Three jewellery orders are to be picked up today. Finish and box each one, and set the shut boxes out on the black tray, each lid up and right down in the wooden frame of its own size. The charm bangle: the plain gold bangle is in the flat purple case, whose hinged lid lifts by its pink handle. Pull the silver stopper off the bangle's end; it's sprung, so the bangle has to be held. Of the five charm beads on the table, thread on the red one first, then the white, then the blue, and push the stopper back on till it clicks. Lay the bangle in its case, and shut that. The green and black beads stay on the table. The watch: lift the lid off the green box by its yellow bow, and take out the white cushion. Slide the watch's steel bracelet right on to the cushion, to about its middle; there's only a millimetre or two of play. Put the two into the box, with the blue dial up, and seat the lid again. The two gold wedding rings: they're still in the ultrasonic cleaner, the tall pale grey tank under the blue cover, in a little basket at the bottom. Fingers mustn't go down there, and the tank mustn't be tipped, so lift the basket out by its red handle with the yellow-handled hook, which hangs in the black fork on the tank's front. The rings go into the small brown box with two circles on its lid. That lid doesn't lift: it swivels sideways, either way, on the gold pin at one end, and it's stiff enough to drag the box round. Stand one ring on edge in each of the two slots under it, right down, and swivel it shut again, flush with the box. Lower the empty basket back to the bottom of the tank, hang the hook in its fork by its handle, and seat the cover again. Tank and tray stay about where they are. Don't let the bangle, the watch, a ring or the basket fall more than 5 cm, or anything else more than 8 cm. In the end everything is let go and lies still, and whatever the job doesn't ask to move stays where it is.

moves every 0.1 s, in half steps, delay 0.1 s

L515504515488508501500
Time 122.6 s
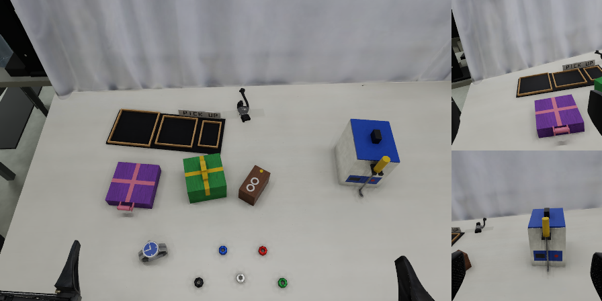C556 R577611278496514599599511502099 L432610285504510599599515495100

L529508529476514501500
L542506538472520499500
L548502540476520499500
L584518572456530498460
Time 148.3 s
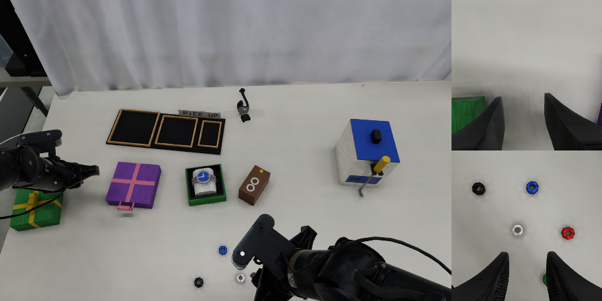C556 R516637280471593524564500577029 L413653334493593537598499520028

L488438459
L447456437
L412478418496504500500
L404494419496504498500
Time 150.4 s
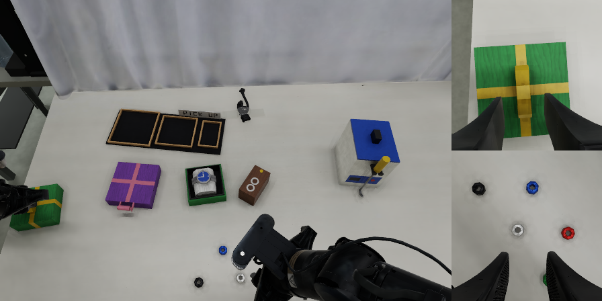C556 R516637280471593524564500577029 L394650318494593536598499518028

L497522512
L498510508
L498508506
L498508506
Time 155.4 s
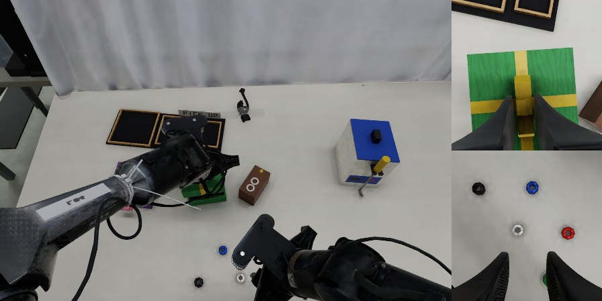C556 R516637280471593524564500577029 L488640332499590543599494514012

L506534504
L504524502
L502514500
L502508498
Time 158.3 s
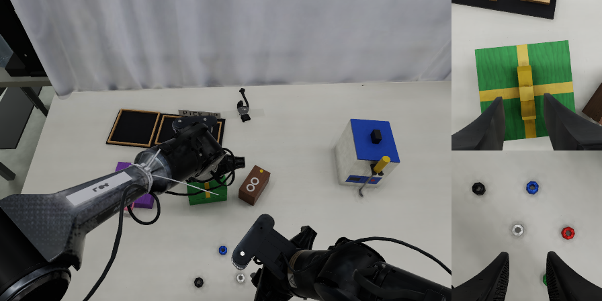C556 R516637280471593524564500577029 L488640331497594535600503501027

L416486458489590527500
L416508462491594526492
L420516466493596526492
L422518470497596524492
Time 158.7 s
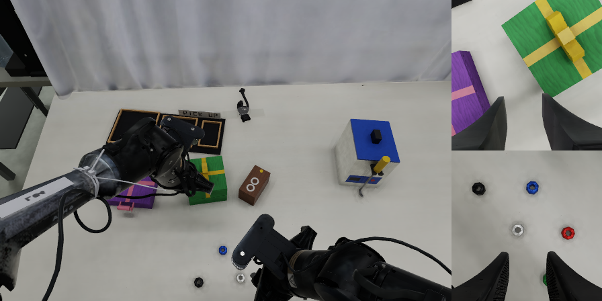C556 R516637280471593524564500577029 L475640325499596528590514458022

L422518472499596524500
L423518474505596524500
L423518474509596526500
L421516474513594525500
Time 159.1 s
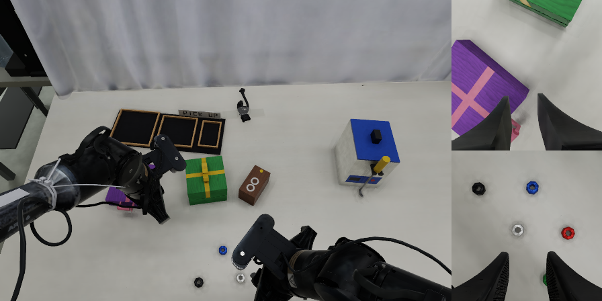C556 R516637280471593524564500577029 L461644320500597526553522418017

L419516474515594523500
L433512479515578519500
L449508485515562515500
L468502492512538509500
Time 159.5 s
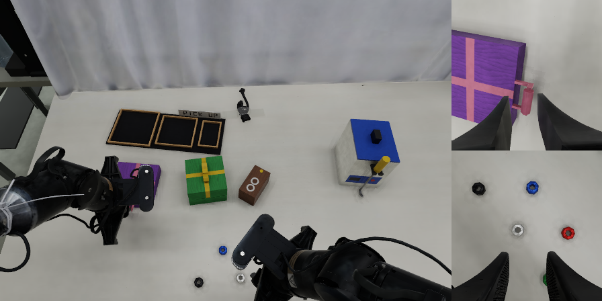C556 R516637280471593524564500577029 L448648315502595530506530405017

L478500495508524506500
L488496499506510502500
L496496498
L500494498
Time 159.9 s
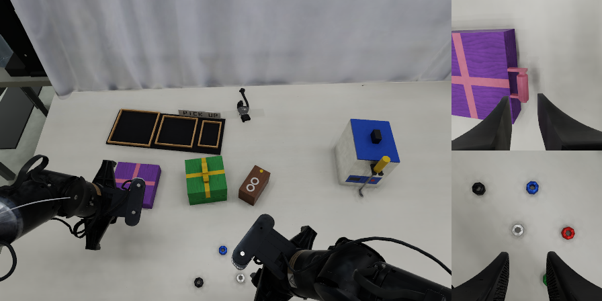C556 R516637280471593524564500577029 L444649314503595532491533406017

L500494498
L500494498
L500496498
hold
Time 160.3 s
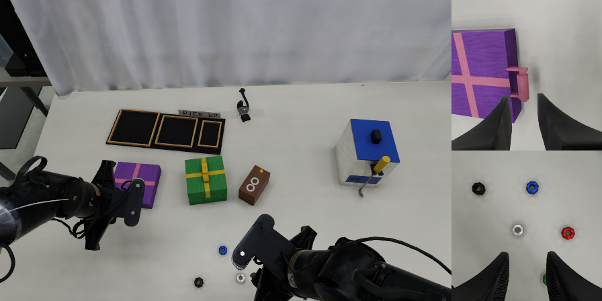C556 R516637280471593524564500577029 L444648314504594533491533406017

hold
hold
hold
hold
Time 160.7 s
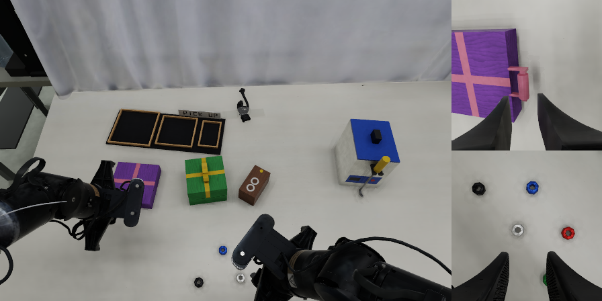C556 R516637280471593524564500577029 L444648314504594534491534406017

L504520506
L509542512500502502500
L507556518
L503560518
L501542510
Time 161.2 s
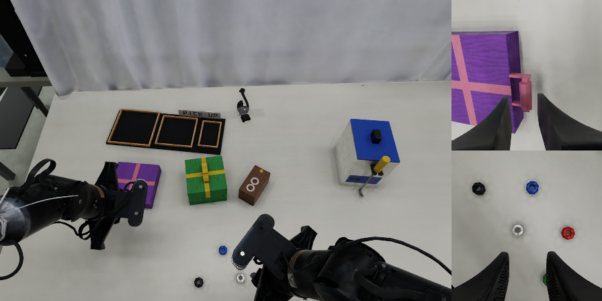C556 R516637280471593524564500577029 L445654317504594535492535407017

L500524504
L500514500
L500510498
L498510498
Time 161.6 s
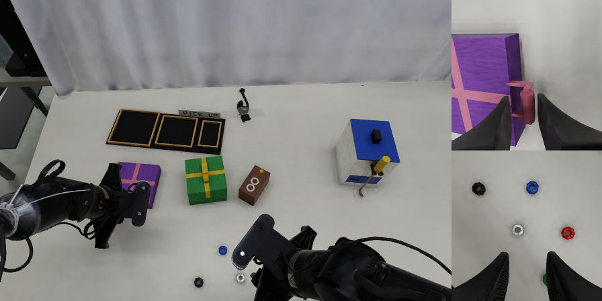C556 R516637280471593524564500577029 L445656318504593535491535407017

L498510498
L500508498
L500504500
L500502500500500500483
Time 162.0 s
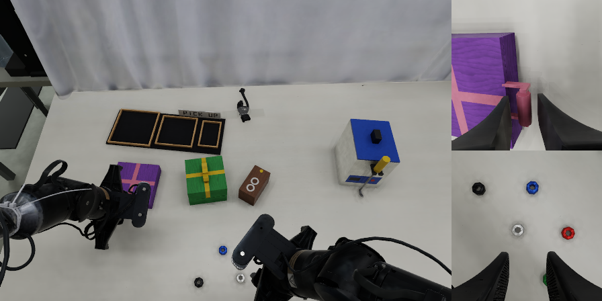C556 R516637280471593524564500577029 L445657317504594534491534406017

L502500500500500500483
L502500500500500500490
L502500500500500500490
L502500500500500500490
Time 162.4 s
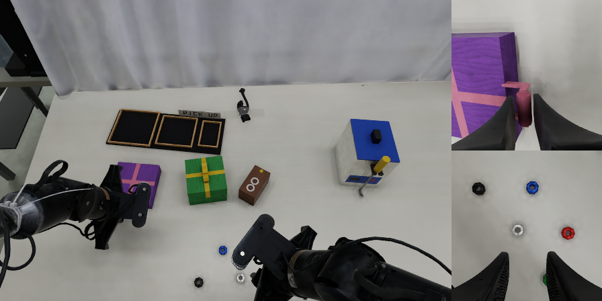C556 R516637280471593524564500577029 L445657317503594534491534406010

hold
L502480502
L500460506
L503436514502500498490
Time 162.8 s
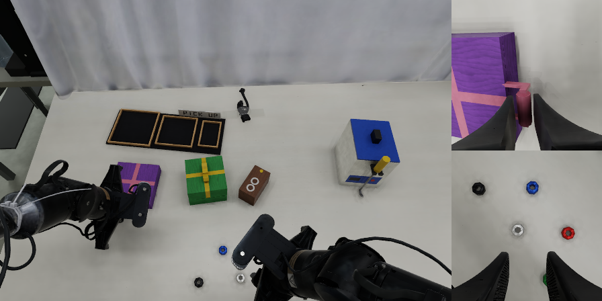C556 R516637280471593524564500577029 L445657317503594534491534406010

L503418524
L504412532
L504412540506500498490
L504416548508500498514
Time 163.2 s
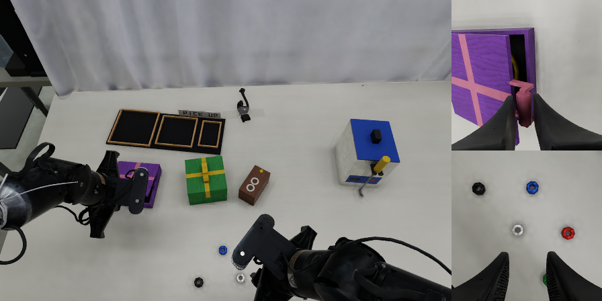C556 R516637280471593524564500577029 L445646321503594534491534406010

L505422554508500498506
L507430562506500498513
L505440562504500498507
L505456564500500498506
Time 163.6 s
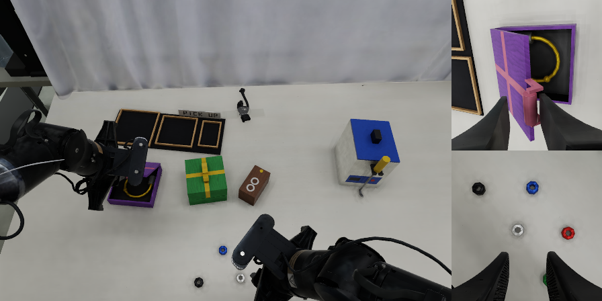C556 R516637280471593524564500577029 L447635331504592538490539408022

L505464566
L506474570500500498500
L506480572
L506490574502500498500
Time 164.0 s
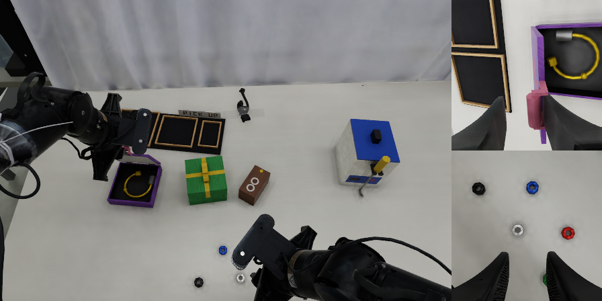C556 R516637280471593524564500577029 L448629343504592540490540409025

L506496574
L505502564
L505504552
L503502528
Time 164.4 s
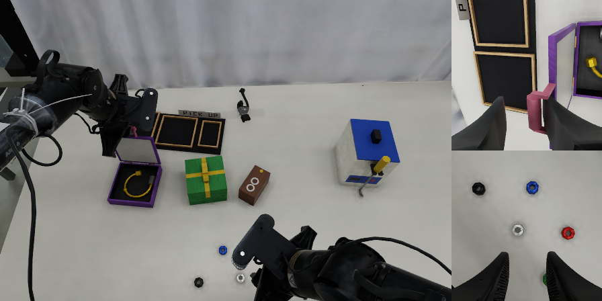C556 R516637280471593524564500577029 L450630357504591541490541409025

L501498510
hold
L500494498
L498494498
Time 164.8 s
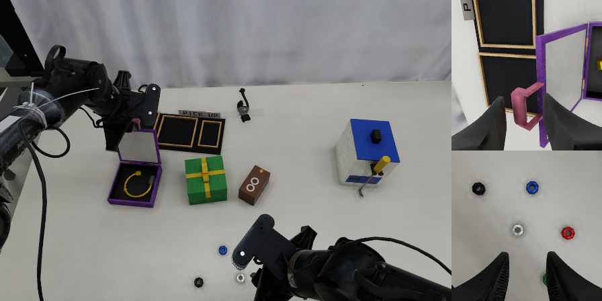C556 R516637280471593524564500577029 L450631358504591540490541409025

L500494498
L498496498
L498496498
hold
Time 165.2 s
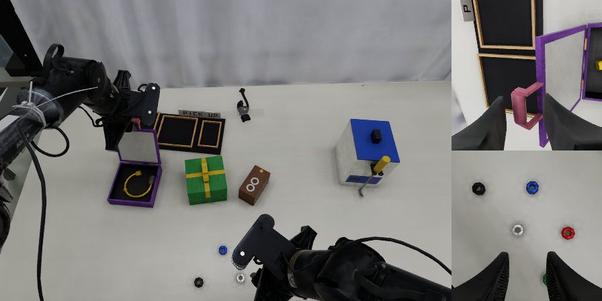C556 R516637280471593524564500577029 L450630358505592540490540409025

hold
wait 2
L500474500
L500450500
L493460474496474494500
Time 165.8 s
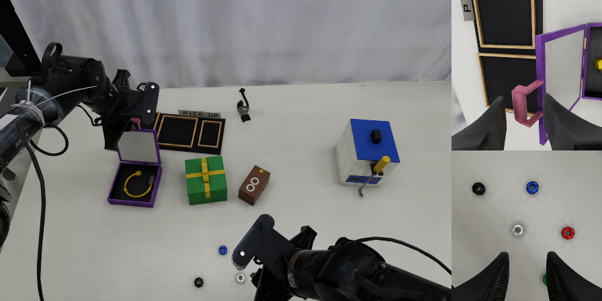C556 R516637280471593524564500577029 L450629358505592539491540409025

L487480449488448491500
L479516435481422485495
L473546433475412485495
L473568441475406481491
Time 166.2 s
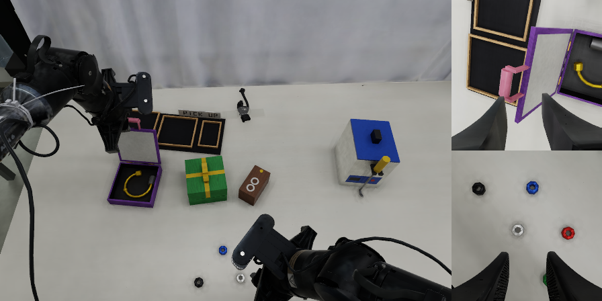C556 R516637280471593524564500577029 L447627350499595532526531409021

L475576449477406479493
L476578455481406475500
L478580459485406475500
L480584465491404472500
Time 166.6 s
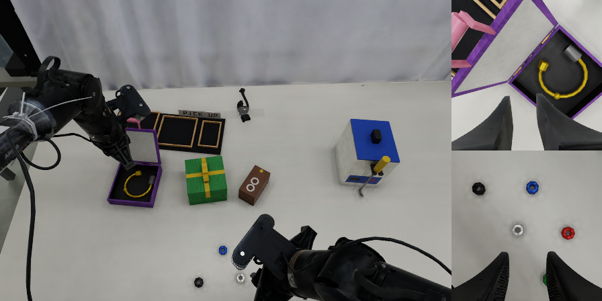C556 R516637280471593524564500577029 L444637342497598520566517427015

L484584467492404470500
L489574473497416474500
L489562479497428478500
L493540488499454488500
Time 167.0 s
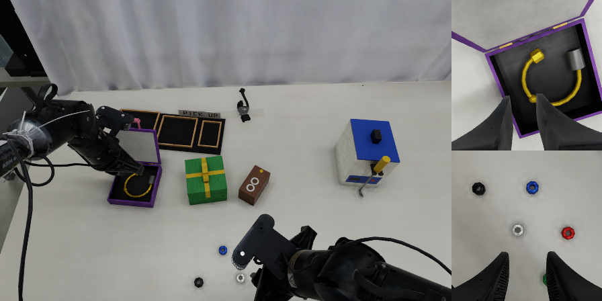C556 R516637280471593524564500577029 L441648336502599515594503467015

L498522496500476494500
L500512500500490498500
L500510500
L500510500
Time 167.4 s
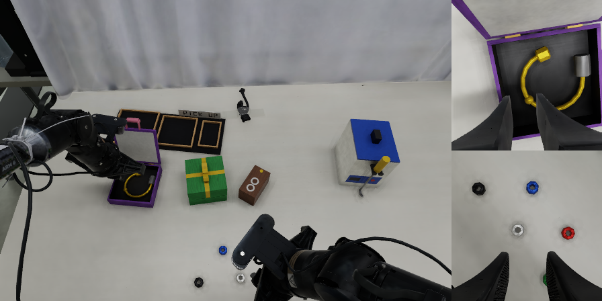C556 R516637280471593524564500577029 L441651335503599515598500481015

L500510500
L500508500
L500506498
hold
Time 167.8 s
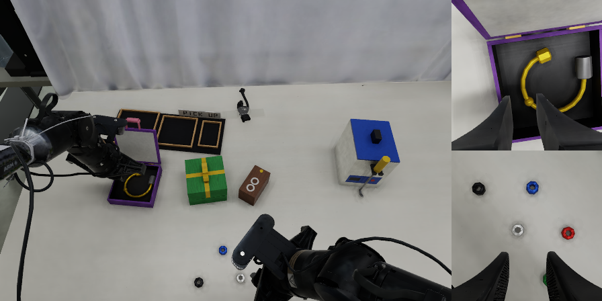C556 R516637280471593524564500577029 L441652335503599515598499482015

hold
hold
hold
L502522504
L504546508502498500500
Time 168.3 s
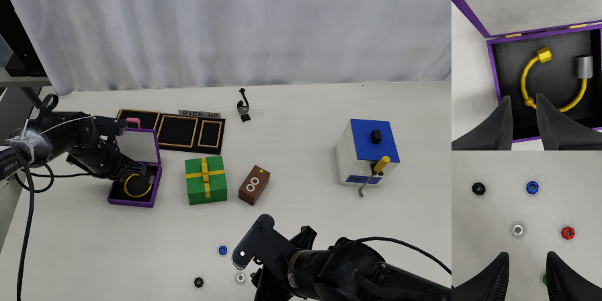C556 R516637280471593524564500577029 L441653335503599515598499482015

L505560510
L505560510
L504536508
L504516504
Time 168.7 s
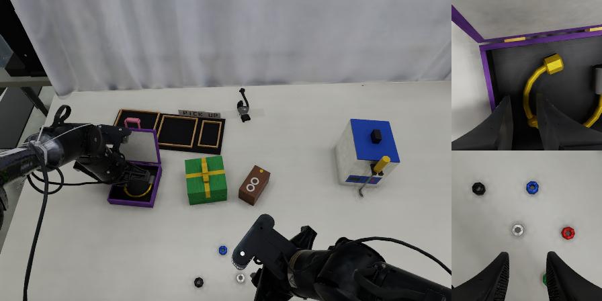C556 R516637280471593524564500577029 L441662336503599515599500484015

L504502502
L504500500
L504500500
L504500500
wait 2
L502500500500500500495
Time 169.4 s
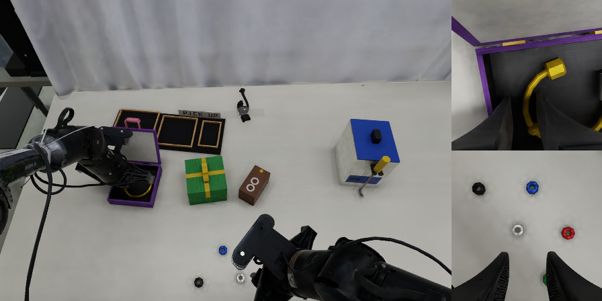C556 R516637280471593524564500577029 L441663336503599516599500484015

L502500500500500500495
L500500500500500500495
L500498500500500500495
L500500500500500500495
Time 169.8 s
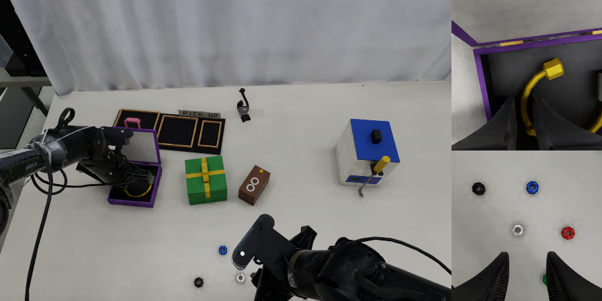C556 R516637280471593524564500577029 L441663336503599516599500484008

L500500500500500500495
L500500500500500500495
L500500500500500500495
L500500500500500500509
hold
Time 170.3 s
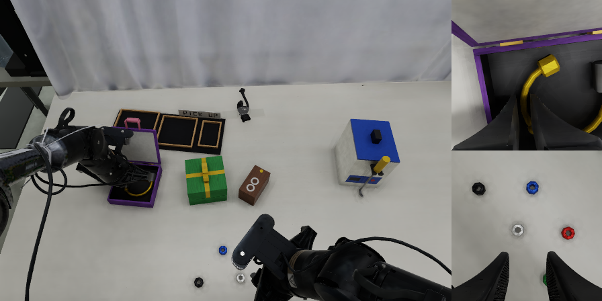C556 R516637280471593524564500577029 L441663336503599516599500484006

hold
hold
L500498500500500500514
L500498500500500500508
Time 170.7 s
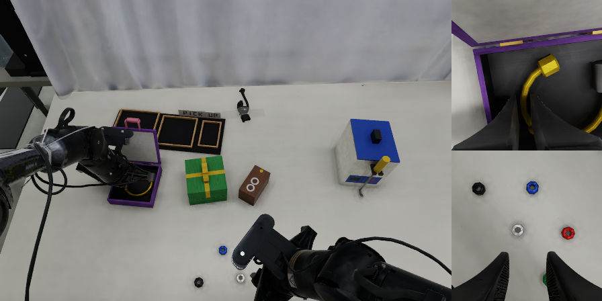C556 R516637280471593524564500577029 L441663336503599516599500484011

L498478496
L496458492
L493440488
L493430486498498500500
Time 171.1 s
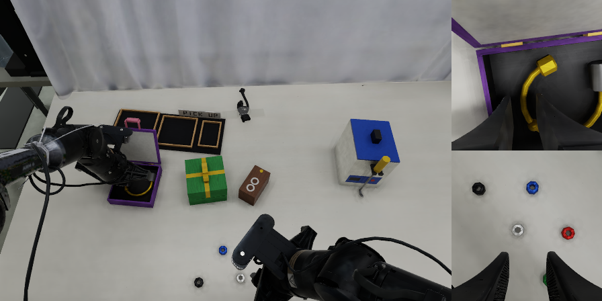C556 R516637280471593524564500577029 L441659336503599516599499484015

L493448490
L494466498
L494482500
L494486504
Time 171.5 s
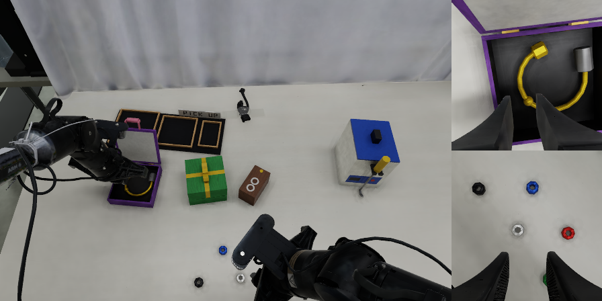C556 R516637280471593524564500577029 L441654334503599514599499484015

L494486504
L494486504
L496488502
L496492502
L496496500
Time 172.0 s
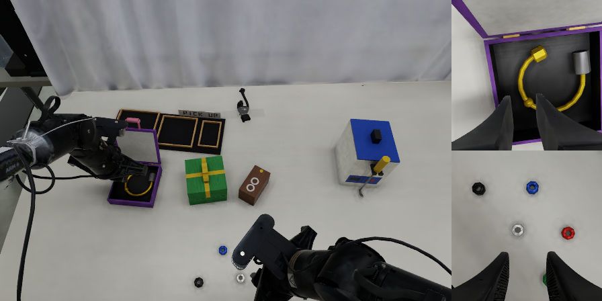C556 R516637280471593524564500577029 L441653335504599516599499485015

hold
hold
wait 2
L500508502500496502500
L502516504500492502500
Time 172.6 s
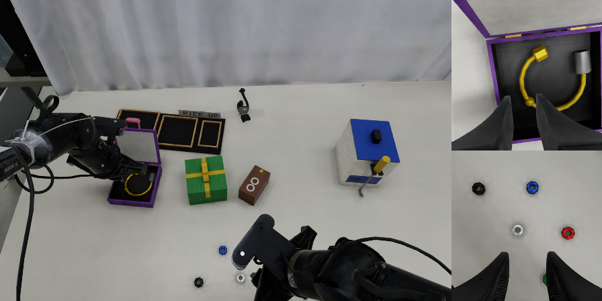C556 R516637280471593524564500577029 L441652335503599516599499485015

L502524504500488500500
L502534504500486500500
L504542506500488500500
L504544504498492500500
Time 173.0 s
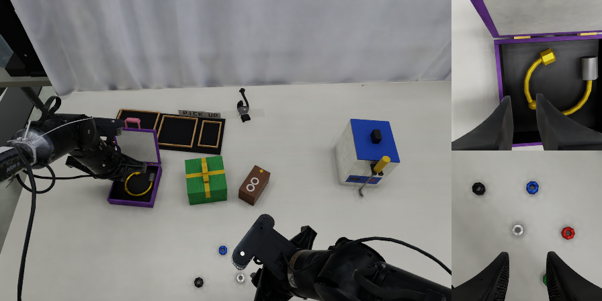C556 R516637280471593524564500577029 L440655336501599516600500493015

L506546502
L506544500
L506540500
L506536500
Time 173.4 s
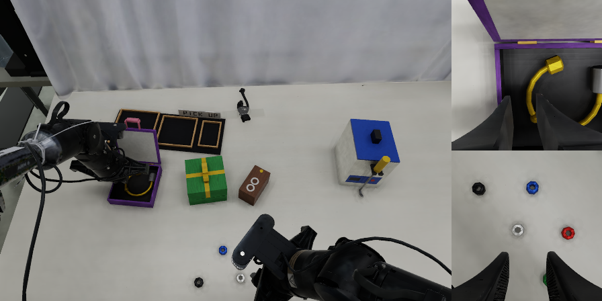C556 R516637280471593524564500577029 L440659337501599516600500495015

L506528498
L506522496
L506518496
L506518496
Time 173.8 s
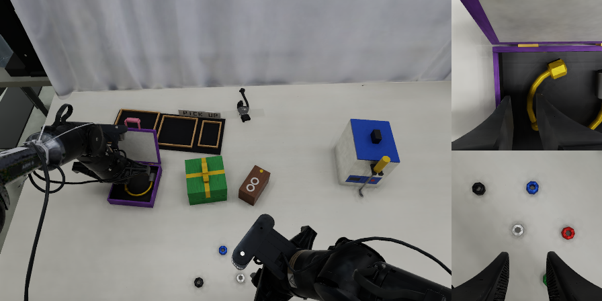C556 R516637280471593524564500577029 L440660337501599516600500495015

L506518496
L506518496
L506514496
L504508496
L502504498500500500495
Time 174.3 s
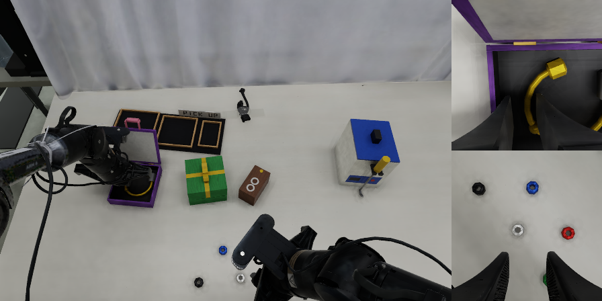C556 R516637280471593524564500577029 L441662336501599515600500494015

L500502500500498500495
L500500500500498500495
L500500500500500500495
L498500500500500500495
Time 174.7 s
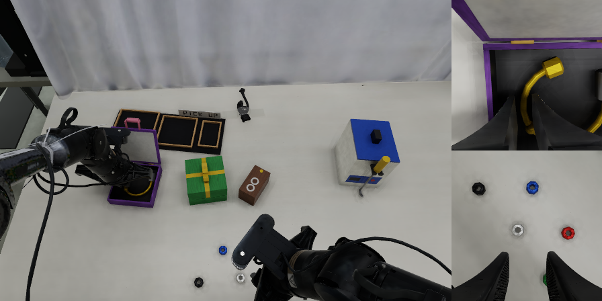C556 R516637280471593524564500577029 L441663336501599515600500495007

L498500500500500500495
L498500500500500500495
L498500500500500500495
L498500500500500500509
hold
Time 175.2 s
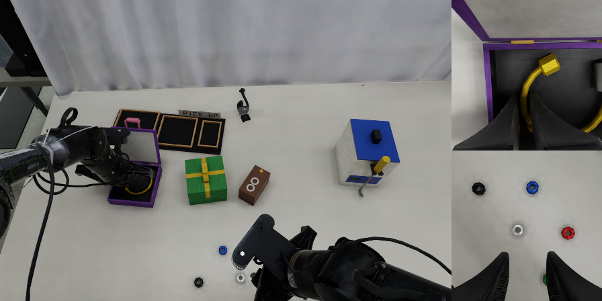C556 R516637280471593524564500577029 L441663336501599515600500495005

hold
hold
L500498500500500500514
L500498500500500500508
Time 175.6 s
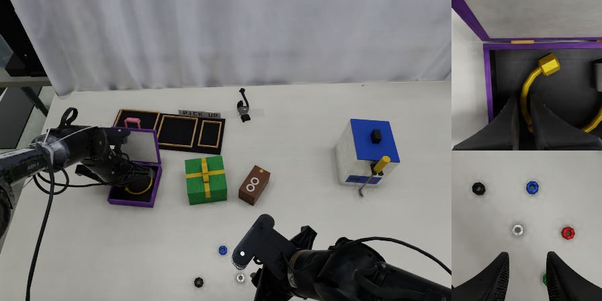C556 R516637280471593524564500577029 L441663336501599515600500495008

L500478496
L500458492
L499440488
L499428486
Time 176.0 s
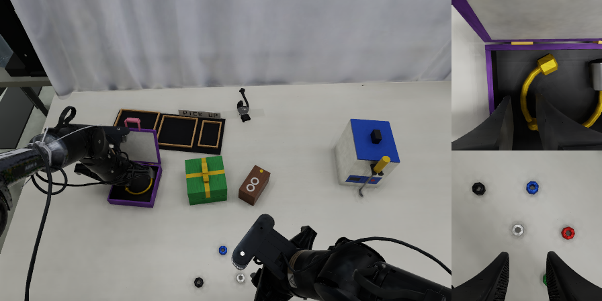C556 R516637280471593524564500577029 L441660336501599516600500495014

L499446490
L500464498
L500480500
L500484504
